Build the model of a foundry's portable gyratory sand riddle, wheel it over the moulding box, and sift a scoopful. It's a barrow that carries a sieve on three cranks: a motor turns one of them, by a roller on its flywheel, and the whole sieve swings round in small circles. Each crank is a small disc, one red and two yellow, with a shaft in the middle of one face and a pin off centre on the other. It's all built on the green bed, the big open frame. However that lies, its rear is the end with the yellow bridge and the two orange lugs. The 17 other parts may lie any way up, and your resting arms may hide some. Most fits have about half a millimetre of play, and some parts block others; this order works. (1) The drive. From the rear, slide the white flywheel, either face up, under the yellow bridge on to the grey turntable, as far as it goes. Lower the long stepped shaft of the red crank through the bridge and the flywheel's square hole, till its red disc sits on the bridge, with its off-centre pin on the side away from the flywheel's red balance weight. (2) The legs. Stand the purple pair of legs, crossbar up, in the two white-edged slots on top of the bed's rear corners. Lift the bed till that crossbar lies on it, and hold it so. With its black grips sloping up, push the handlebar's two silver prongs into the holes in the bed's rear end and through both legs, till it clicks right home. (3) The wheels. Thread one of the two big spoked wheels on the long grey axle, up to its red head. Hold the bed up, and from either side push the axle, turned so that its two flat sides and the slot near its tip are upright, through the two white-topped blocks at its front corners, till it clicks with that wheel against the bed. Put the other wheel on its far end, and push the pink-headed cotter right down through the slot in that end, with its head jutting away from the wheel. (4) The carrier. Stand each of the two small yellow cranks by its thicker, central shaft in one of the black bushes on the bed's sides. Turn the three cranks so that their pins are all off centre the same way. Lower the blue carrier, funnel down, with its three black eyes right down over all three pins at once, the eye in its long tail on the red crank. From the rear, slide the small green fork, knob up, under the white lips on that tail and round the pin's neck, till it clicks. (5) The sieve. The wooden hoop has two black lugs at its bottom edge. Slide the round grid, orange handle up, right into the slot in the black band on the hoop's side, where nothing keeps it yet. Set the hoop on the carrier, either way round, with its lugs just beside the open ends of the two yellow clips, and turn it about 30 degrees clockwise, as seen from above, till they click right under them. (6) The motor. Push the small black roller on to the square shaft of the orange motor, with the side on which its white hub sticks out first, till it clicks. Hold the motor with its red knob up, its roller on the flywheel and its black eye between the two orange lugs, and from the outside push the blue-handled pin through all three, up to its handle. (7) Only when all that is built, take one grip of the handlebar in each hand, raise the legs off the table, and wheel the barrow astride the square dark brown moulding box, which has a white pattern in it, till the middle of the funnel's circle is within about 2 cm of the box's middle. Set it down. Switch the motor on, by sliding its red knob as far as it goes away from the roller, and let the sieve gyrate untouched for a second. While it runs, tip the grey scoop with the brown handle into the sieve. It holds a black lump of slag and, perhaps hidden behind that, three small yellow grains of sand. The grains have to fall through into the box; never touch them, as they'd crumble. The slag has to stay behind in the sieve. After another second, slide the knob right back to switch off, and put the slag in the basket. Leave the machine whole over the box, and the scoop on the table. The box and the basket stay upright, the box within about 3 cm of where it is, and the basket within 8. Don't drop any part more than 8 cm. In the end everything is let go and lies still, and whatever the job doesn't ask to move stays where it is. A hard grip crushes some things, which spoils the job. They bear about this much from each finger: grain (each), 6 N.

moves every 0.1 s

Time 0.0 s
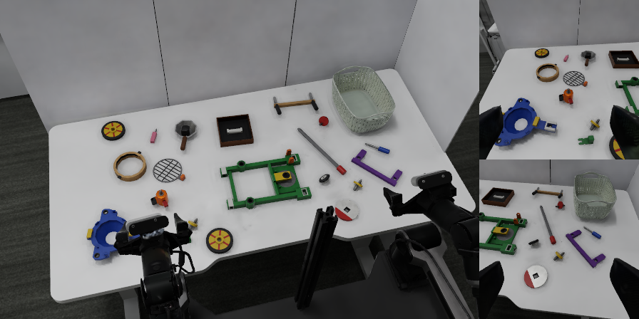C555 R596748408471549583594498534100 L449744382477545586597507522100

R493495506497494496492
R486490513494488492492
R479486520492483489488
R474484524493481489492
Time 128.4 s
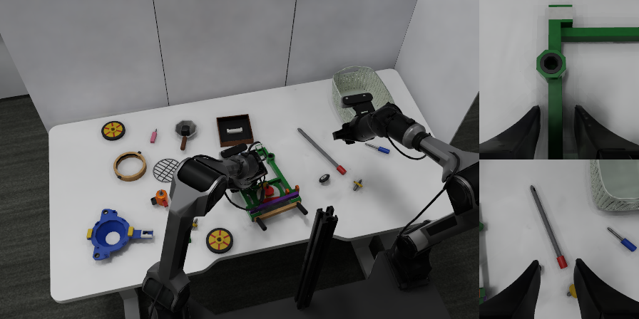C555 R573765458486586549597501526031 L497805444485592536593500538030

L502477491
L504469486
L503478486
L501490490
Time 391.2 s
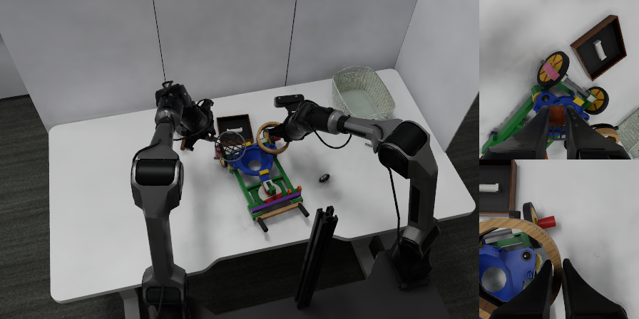C555 R533780469491589544598501518008 L479770460534591521535467588013

L505508506492477489490
L504508506492478489490
L504508505493480490490
L504509505494482491490
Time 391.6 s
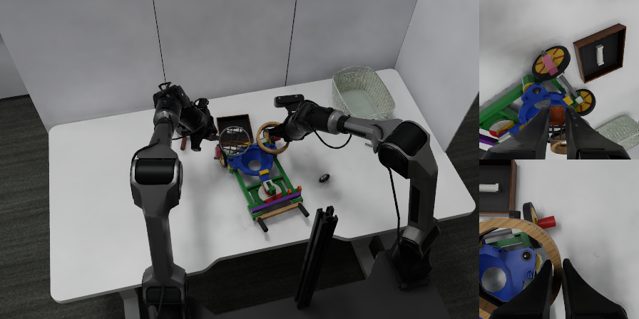C555 R533780469491589544598501518008 L481771461540589522511472595013

L503510505494484492490
L502509505495486493490
L501510504496488495490
L501510504496490496490
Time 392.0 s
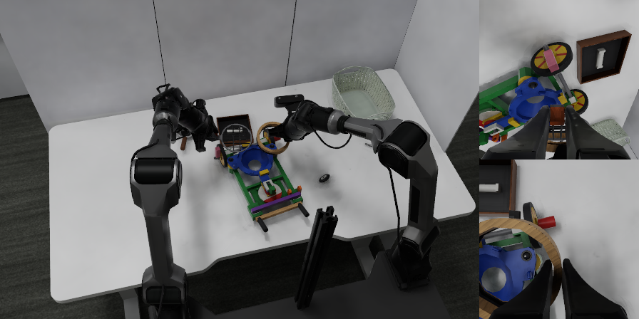C555 R533780469491589544598501518008 L482772462543587523497476597013

L500512503497493497490
L500514503498495498490
L499515503499496499490
L499516503500497500490
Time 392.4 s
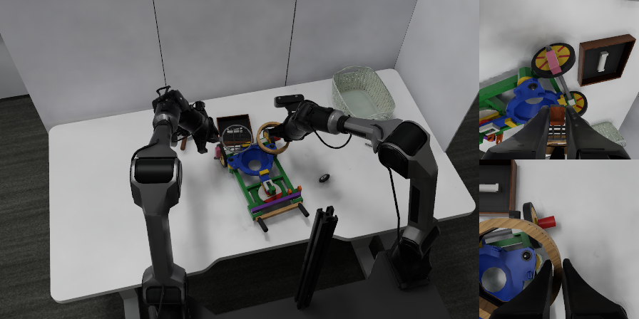C555 R533780469491589544598501518008 L482774462544587523493478597013

L499515503
L499512503
L499510503
L500508502
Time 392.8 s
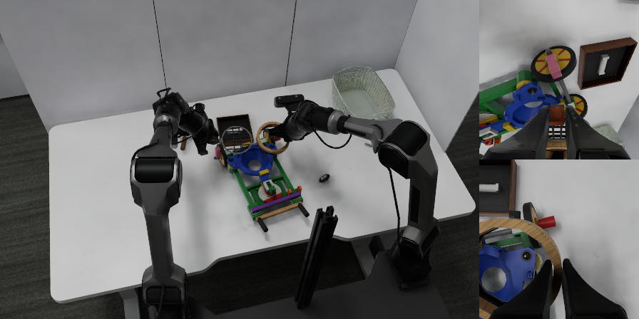C555 R533780469491589544598501518008 L482776462543587523492478597013

L500507502
L499507502
L499507502
L499506501
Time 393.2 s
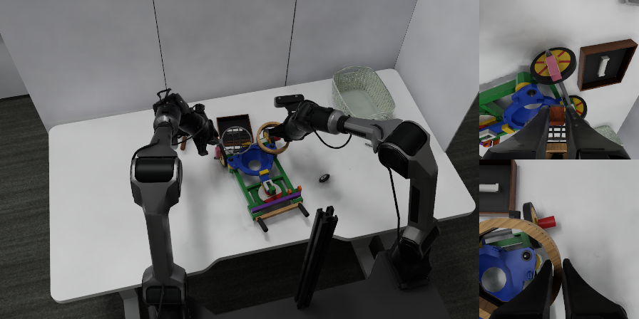C555 R533780469491589544598501518008 L482777462543587524491478597013

L500504501
hold
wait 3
R496500500500499501493
R493500500
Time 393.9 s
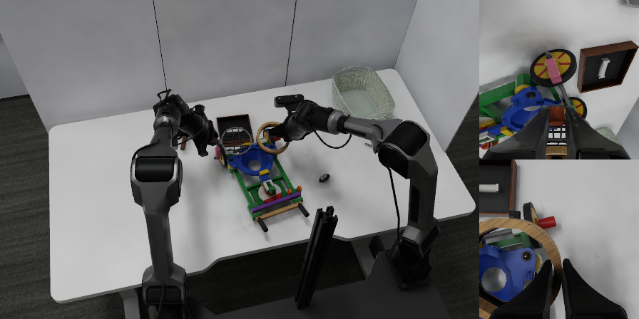C555 R533780469490589544598502518008 L482778462543587524490478597013

R491500500
R491500499500498501493
R492500498
R494500498
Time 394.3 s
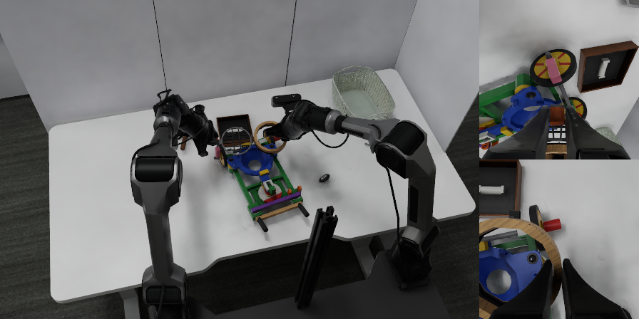C555 R531780470490589544598502519008 L482778462543587524490478597013

R494500497
R495500497
R496501497
R498501498
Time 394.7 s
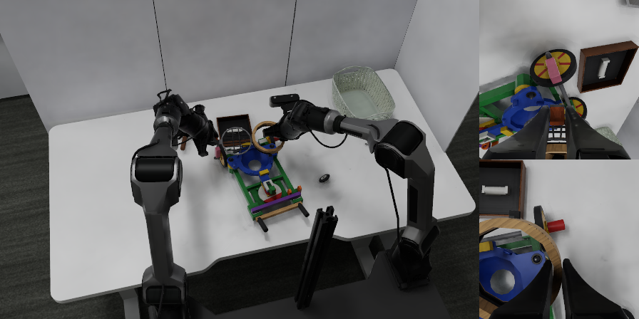C555 R530780470489589544598502520008 L482778462543587524490478597013

R499501498
R499500498
R499500498
R499500498
R498500498
R497500498
R495500498
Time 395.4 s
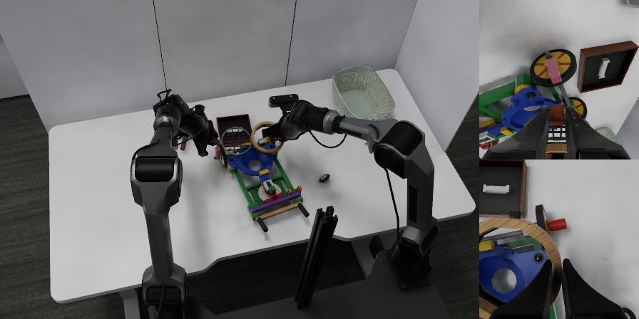C555 R529780469489589544598502520008 L482778462543587524490478597013

R493500498
R495500499
R497500500
hold
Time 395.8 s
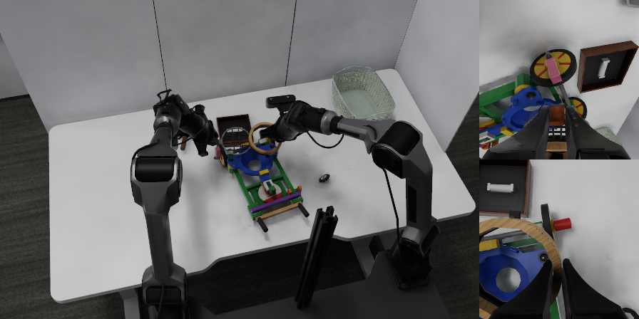C555 R527780469489589544598502521008 L482778462543587524490478597013

hold
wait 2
R498500500 L503500500
R496500499 L506500500500500499490
R495500499 L505499500
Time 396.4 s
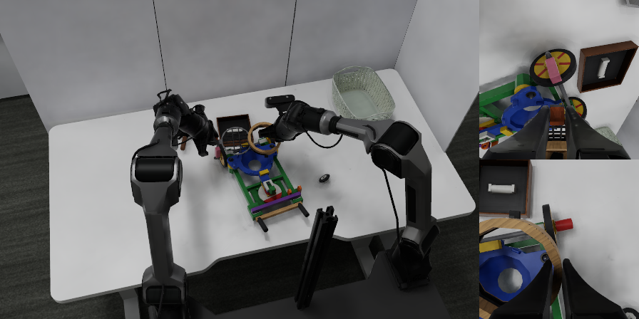C555 R527780469489589544598502520008 L482778463543587524490478597013

R494500499 L508500500
R494500499 L510500500
R493500499 L511501500
R493500499 L511501500
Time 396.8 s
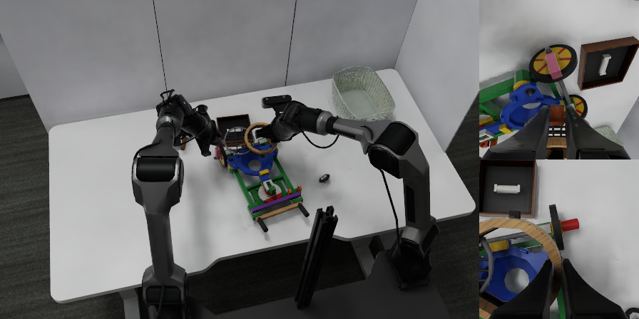C555 R524780468489589544598503520008 L484778463544587524490478597013

R493500500 L511500501
R493500500 L510500501500500499490
R493499500 L510500501
R492499499 L511499501
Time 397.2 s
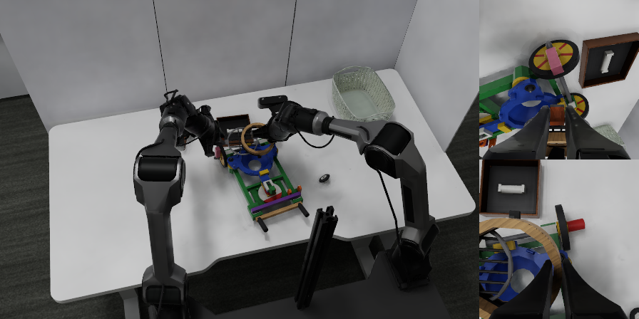C555 R522780468489589543598502520008 L486778463544587524490478597013

R492499499 L512499501
R492499499 L512499501
R492498500 L512499502500499499490
R491498500 L512499502
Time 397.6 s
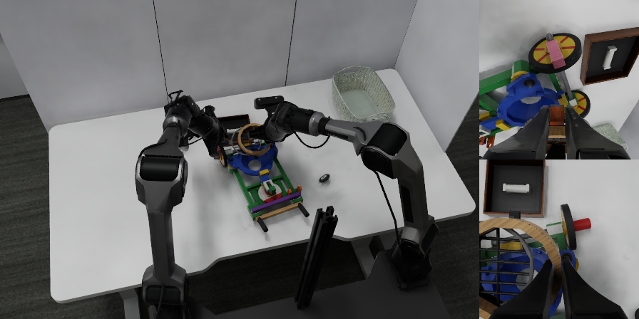C555 R520780468490590543598502520008 L489779463544587524489479597013

R491498500 L511499502
R490498500 L512498501
R493498500 L509498501
R495498500 L507498501
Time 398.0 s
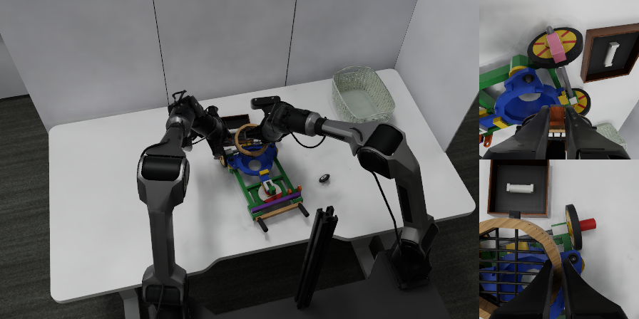C555 R518780467490590543598502520008 L491779463544586524489479597013

R497498500 L505498501
R497498500 L505498501
R497498501 L504498501
R497498501 L504498501
R497498501 L504498501
R497498500 L503498500
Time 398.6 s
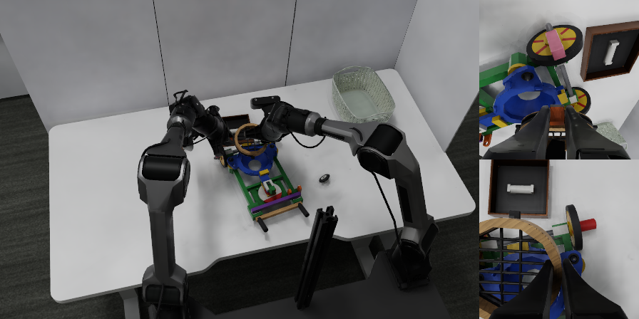C555 R517780467490590543598502519008 L492779463544586524489479597013

R498499500 L502499500
R498499500
R498499500
hold
R498499500
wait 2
L499499500501500499520
L497499500501500499520
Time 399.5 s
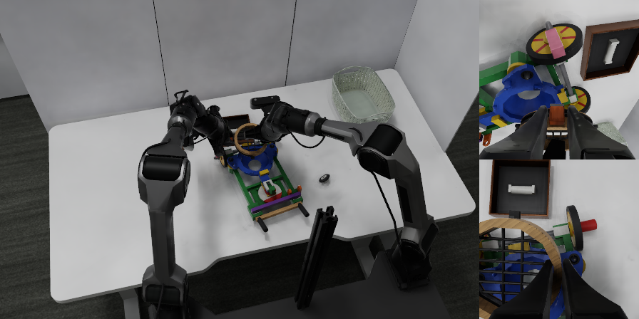C555 R517780467489589544598502520008 L492778463545586524489479597023

L494494498501500499514
R504501502 L490490496
R505502502 L484479493
R505502502 L479471490
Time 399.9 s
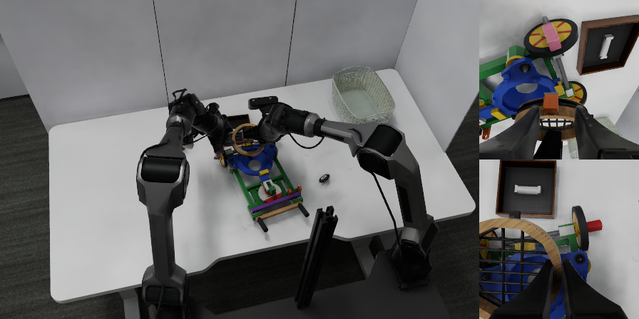C555 R516779467488589544598503521008 L491774463546585526488477597031

R504502502 L482478491
R504502501 L487488494
R503503501498493498493 L478494489502505507500
R502505500496486497493 L467495481506509513500
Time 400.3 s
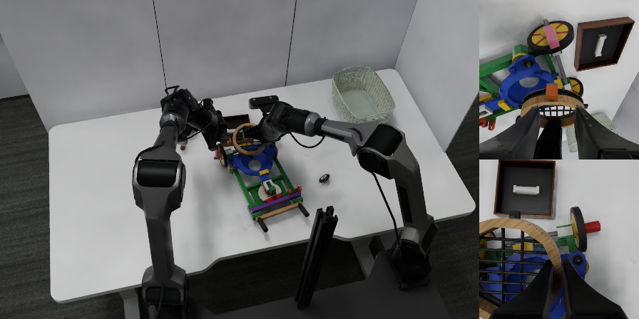C555 R516780467488589543597502524008 L488769461545585527490475596031

R501505499497486497493 L469496482505509512500
R499505497496484497493 L465497480506510514500
R498505497495483497493 L461497477507511516500
R498504497496486498493 L468499481506509513500
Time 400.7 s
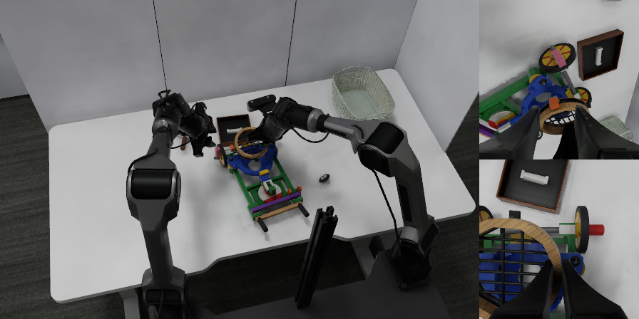C555 R517781467484592536591499541008 L479766454536589529504468595031

R497504497496485498493 L465498480507510514500
R497504497496483497493 L461496480508511515500
R497503498496486497493 L467497484507509513500
R499504497495485497493 L465496483508509514500
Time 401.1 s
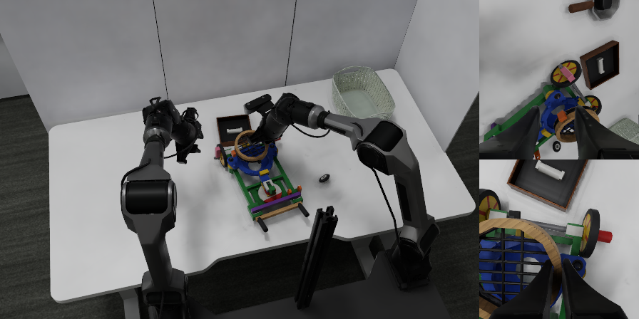C555 R516782467481593530583499556008 L470764449528590532518462591031

R500505496495483496493 L462496480509511516500
R500504496496486497493 L468498484507509513500
R500504495495486497493 L467497485507509514500
R499503495495487497493 L468497485507508513500
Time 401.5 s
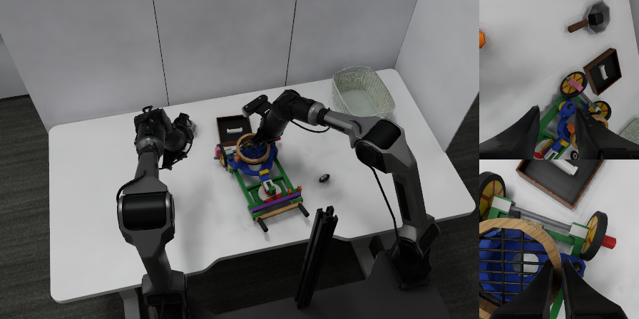C555 R516783467480595525574498567008 L463762444521590537530458586031

R499503496495486497493 L468497484506509513500
R500502496496490497493 L476499488504506510500
R500502496496492498493 L479500490504505509500
R500502495496493498493 L480500490504505508500
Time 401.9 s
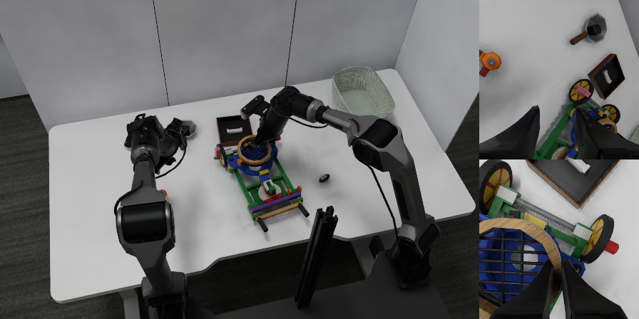C555 R516784467480596519564498577008 L456761440515590541541456580031

R500502495497493499493 L480500490504505508500
R500502496497494499493 L481500492503504508500
R499501496497495499493 L483500493502504507500
R499501496497495499493 L484500493502503507500
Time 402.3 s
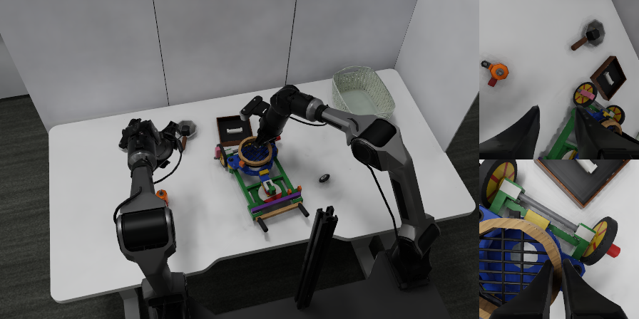C555 R516785467480597516560499580008 L453760438513589544546456577031

R500501496497495499493 L484501492502503506500
R500501496497495499493 L485501492502503506500
R500501496497497499493 L486501494502503505500
R500500496497498500493 L489501496501502504500
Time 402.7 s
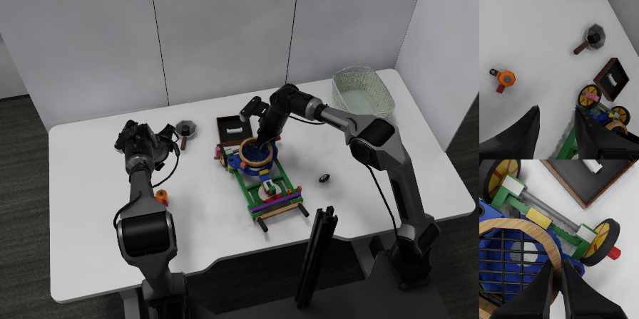C555 R516785467481597514556499583008 L450759436510589545550456574031

R500500496 L491502497501501503500
R499500496 L493502497
R499500496 L493502497
R499500497 L494502498
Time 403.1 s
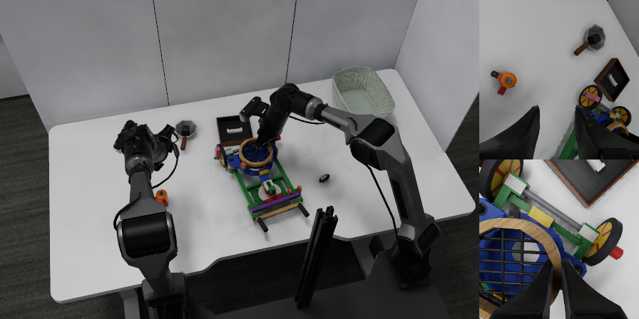C555 R516785466480597513555500583008 L450759436510588546551456574031

R500500498 L494502498
L495501498
L497501499
L498500499
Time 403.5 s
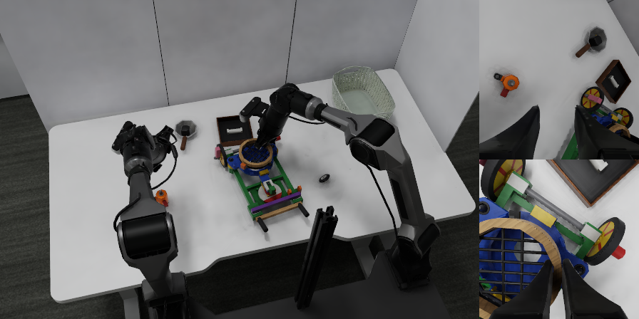C555 R516785466480597512555501584008 L449760436509588546552456574031

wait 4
R499502500
R499504500500500499493
R499506500
R498507501
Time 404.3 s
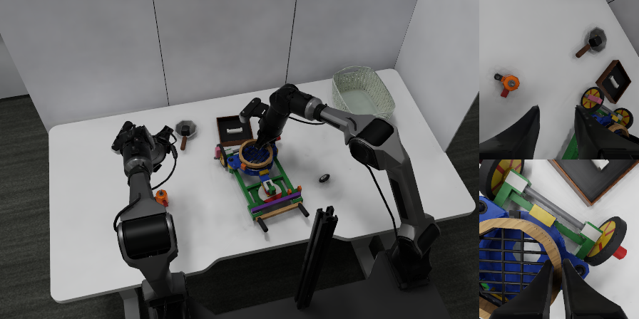C555 R516786466481597511555501584008 L448760436509588546552456573031

R498504501
R498502501
R498500501
R498500502
R498500502
R498499502
R499499501
R499500502502501500493
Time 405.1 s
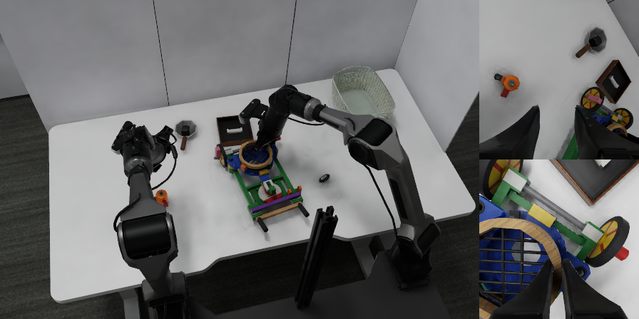C555 R516787466481598511555501583008 L448760436509588546552456573031

R499501503502502500493
R499501502
hold
hold
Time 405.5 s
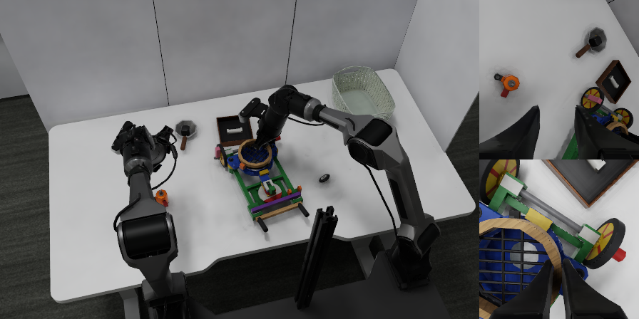C555 R515787467481597513557500582008 L448760436509588546552456573031

R500502499
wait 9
R501500500
R502501501
R502502501
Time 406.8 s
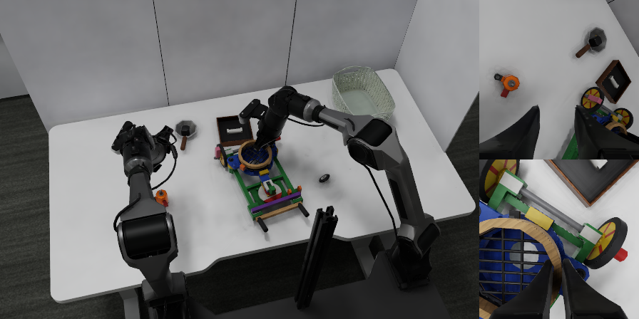C555 R515788467481597513556500583008 L448760436509588546552456573031

R502502501
R501502501
R501502502
R501500502
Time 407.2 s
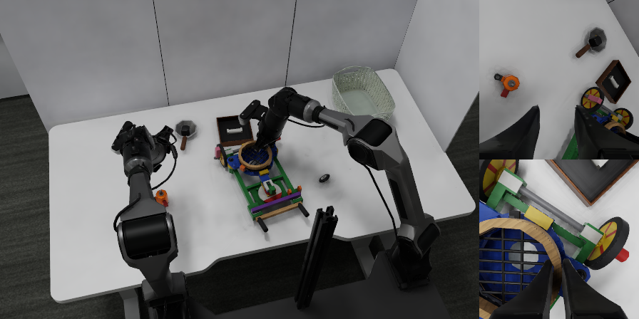C555 R516789467481597513556500583008 L448760436509588546552456573031

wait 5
R500502500
R500503500
R500505500
R500507501
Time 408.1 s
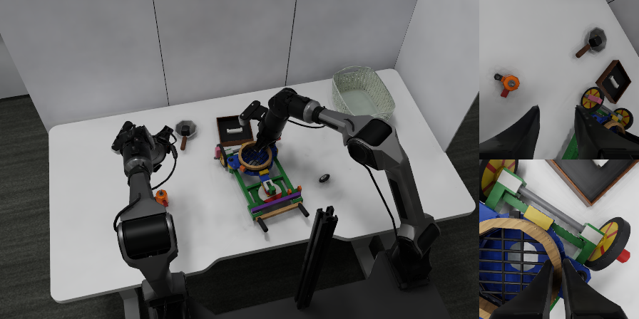C555 R515790467481597513556500583008 L448760436509588546552456573031

R500505501
R500503501
hold
hold
R503502498500508500493
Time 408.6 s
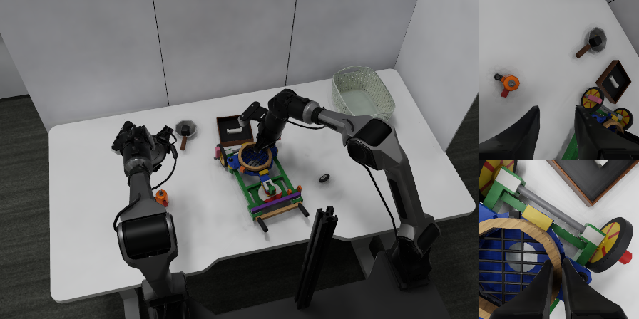C555 R515790467481597513557500582008 L448760436509588546552456573031

R505503497500516500493
R507503495500522500493
R507503494500525500493
R505502495500517500493
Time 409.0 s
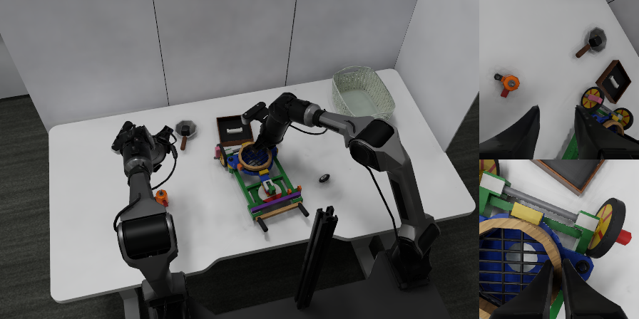C555 R517790466484597517571500570008 L448760436509588546552456573031

R505502495500518500493
R506503494500520499493
R507502493500525500493
R507502492500525499493
